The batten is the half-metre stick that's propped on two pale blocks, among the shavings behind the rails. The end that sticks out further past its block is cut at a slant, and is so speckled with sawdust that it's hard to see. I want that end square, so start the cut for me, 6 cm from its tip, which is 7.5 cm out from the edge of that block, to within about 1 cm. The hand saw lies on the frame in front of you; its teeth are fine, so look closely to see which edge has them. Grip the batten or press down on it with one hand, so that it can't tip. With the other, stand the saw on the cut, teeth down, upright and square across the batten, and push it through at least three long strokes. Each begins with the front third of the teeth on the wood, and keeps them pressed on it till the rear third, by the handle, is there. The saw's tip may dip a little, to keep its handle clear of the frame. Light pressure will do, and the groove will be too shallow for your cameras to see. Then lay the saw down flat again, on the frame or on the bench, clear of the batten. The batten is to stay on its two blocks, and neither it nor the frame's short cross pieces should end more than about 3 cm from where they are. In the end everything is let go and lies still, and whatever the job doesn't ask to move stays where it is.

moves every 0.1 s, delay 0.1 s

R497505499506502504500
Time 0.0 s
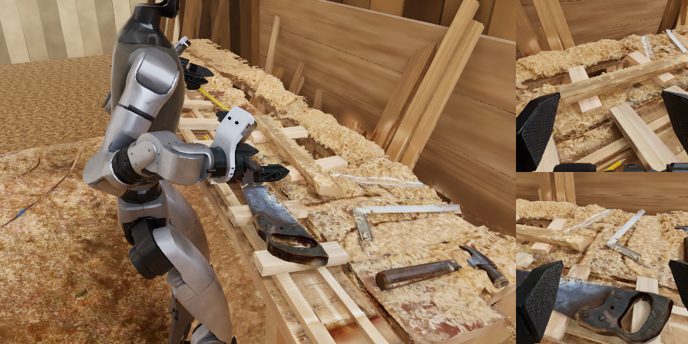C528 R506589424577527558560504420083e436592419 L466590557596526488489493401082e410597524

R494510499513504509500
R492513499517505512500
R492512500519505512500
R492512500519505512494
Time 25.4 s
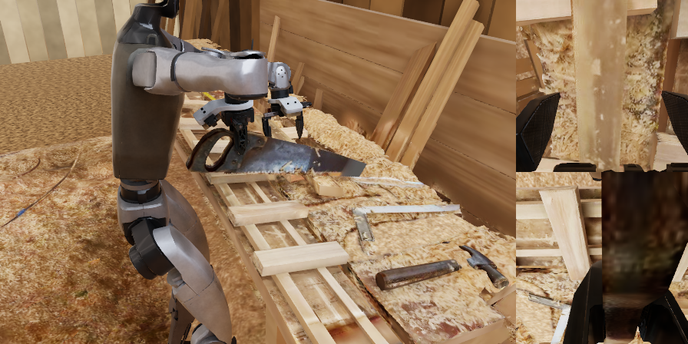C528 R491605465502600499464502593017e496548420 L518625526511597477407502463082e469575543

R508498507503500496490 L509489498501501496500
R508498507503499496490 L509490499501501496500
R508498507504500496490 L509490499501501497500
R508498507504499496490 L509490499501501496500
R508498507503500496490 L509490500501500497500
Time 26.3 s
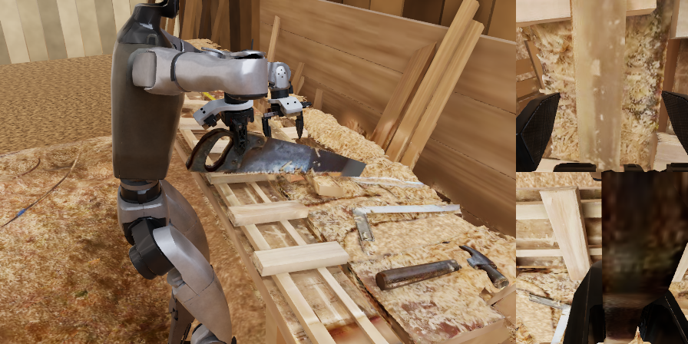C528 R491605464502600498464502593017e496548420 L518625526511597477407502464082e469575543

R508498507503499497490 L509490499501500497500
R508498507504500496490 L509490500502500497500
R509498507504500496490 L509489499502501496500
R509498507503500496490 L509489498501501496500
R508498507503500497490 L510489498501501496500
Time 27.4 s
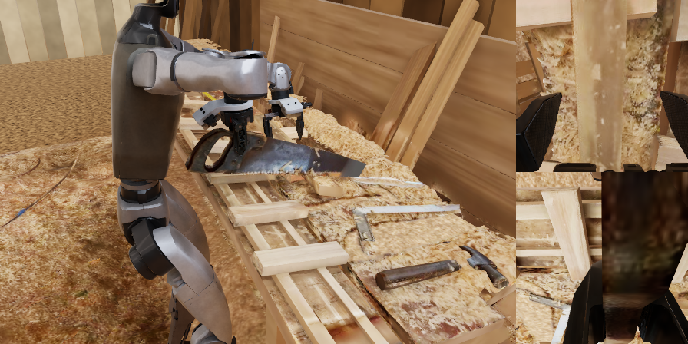C528 R490605464503600498464503593017e495548420 L520626525513596476407503464076e470576542

R505498506505500494490 L513517500502499498492
R506499506505500494490 L511514501
R507499506504500494490 L509506502
R508499507504500495490 L506500502503501499460
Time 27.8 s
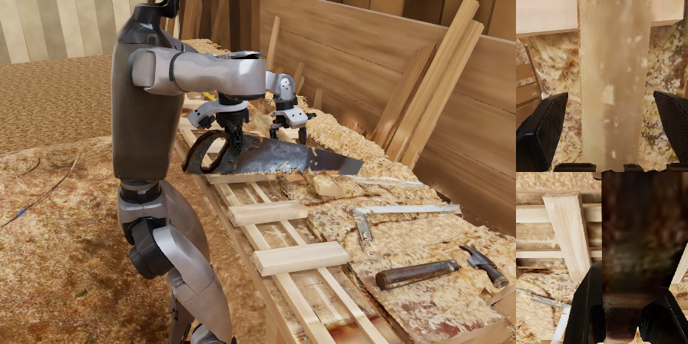C528 R489605463505600499463502593017e495548419 L522633524513596476407503462069e472578538

R508499507504500496490e500494502 L505496502503501498460
R508499507504500496490e500494502 L506495500502501498460
R507499506503500496490 L506495499502501498460
R506499506503500497490 L505495500501501498460
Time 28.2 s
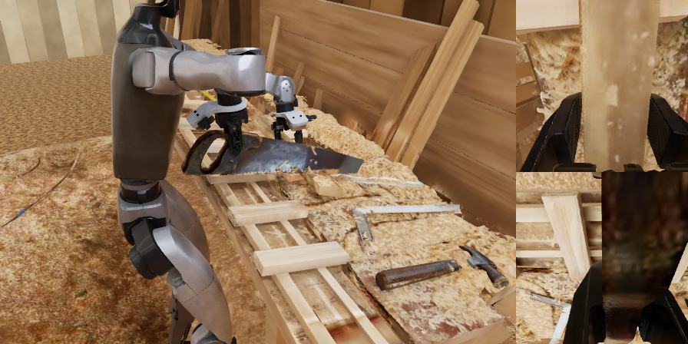C528 R488605463505600499463502593017e495547419 L523633524513596477407504462044e472578537

R507499507503500496490 L505495500501501498460
R508499507504500496490 L504497499
R507499507504500496490 L503500499
R508499507504500496490 L503502499
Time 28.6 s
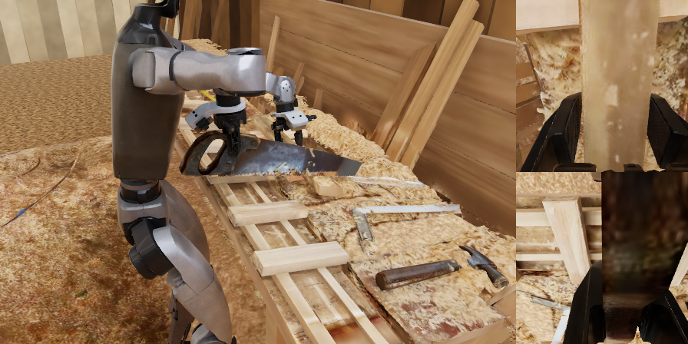C528 R488605463505600499464503593017e495547420 L523633524514596477407504463044e472578538

R507499507503500496490 L502503499
R508499507503500496490 L501504499
R508499507503500496490 L500506499
R508499507504499496490 L500508499
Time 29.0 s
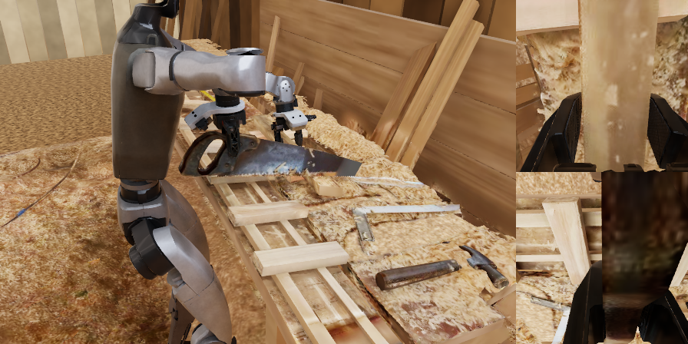C528 R487605463504600499464502593017e495547419 L523633524514596476407504463044e472579538

R507499507504499496490 L499509499
R507499507504499496490 L499509500
R508499507503500496490e501495503 L499508499
R508499507503500496490e501495503 L499509499
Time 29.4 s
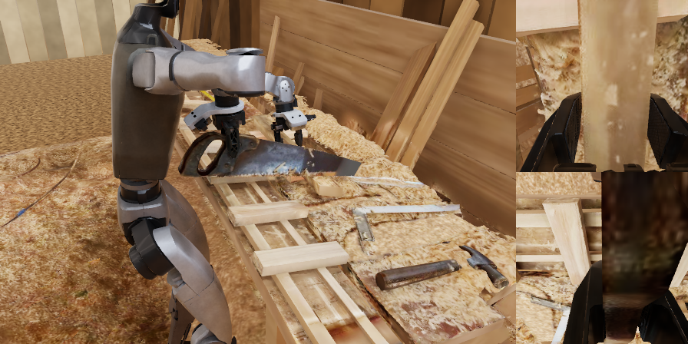C528 R487605463505600499463502593017e495547419 L523633524514596476407505463043e472579538

R508499507503500496490 L499509499
R507499507504500497490 L499509500
R508498508504500497490 L499508500
R508498508504499497490 L499508500
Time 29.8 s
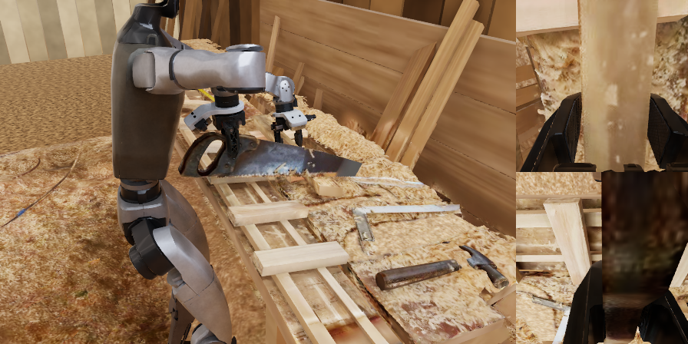C528 R487606462505600499464503593017e495546420 L523633524514596476407505463043e472579538

R508498508503499496490 L499508499
R509498508503499496490 L499509499
R509498508504500496490 L499509499
R509498508504500496490 L499508499
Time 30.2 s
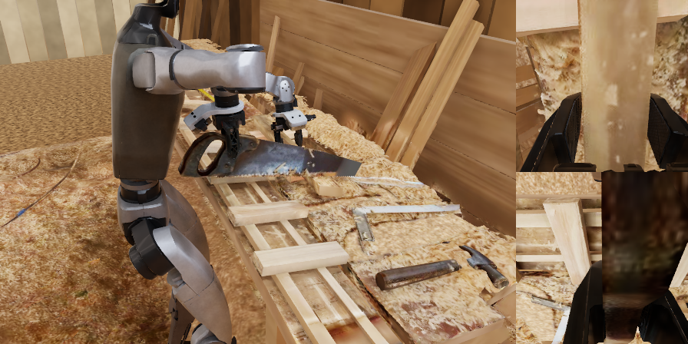C528 R487606463505600499464503593017e495546420 L523633524514596476407505463043e472579538

R509498508504500496490 L499508500
R509498507503499496490 L499509500
R508498507503499496490 L499509499
R509498508503500496490 L499509500
R508498508504500496490 L499508500
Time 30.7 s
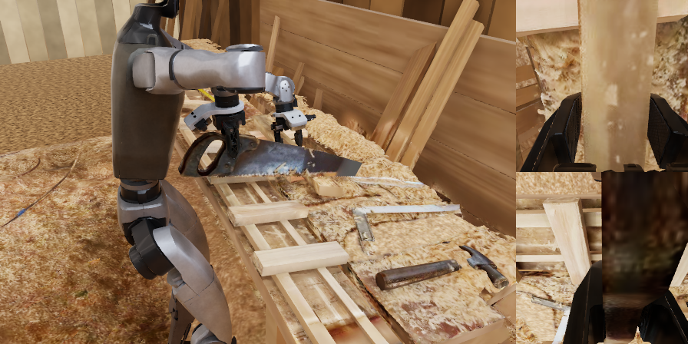C528 R487606463505600499464503593017e495546420 L523633524514596476407505463043e472579538

R508498508504500497490 L499508499
R509498508504500496490 L499508499
R509498507503499496490 L499509499
R509498507503499496490 L499509499
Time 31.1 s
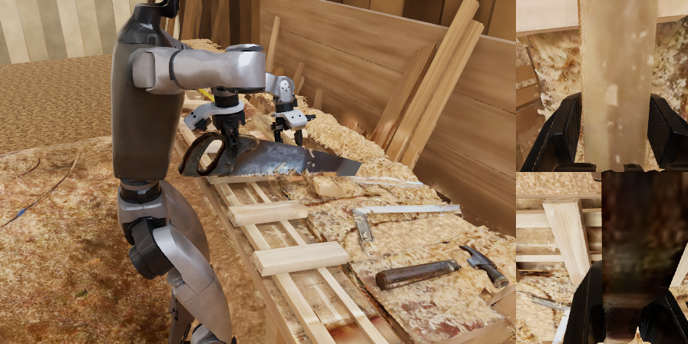C528 R487606463505600499464503593017e495546420 L523633524514596476407505463043e472579538

R509498508504500497490 L499508500
R509498508504500496490 L499508500
R509498508504500496490 L499509500
R509498508503500496490 L499509499
R509498507503500496490 L499508499
R509495511503500497490 L499508500
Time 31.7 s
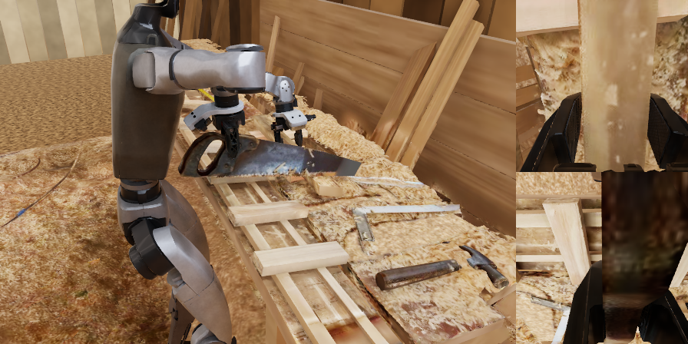C528 R487606463505600499464503593017e495546420 L523633524514596476407505463043e472579538

R509492514504500497490 L499509500
R509494514504500497490 L499509499
R510498511503500496490 L499508500
R510503508503500496490 L499508500
